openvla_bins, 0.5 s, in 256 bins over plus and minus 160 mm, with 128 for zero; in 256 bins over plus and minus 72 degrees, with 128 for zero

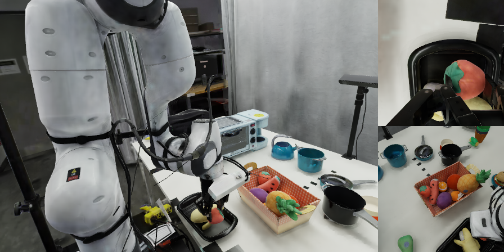R 89 307 707, 13 94 31, -83 27 -48, 43. Camera 614, -13 -93 -33

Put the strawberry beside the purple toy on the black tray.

130 146 135 127 128 128 10
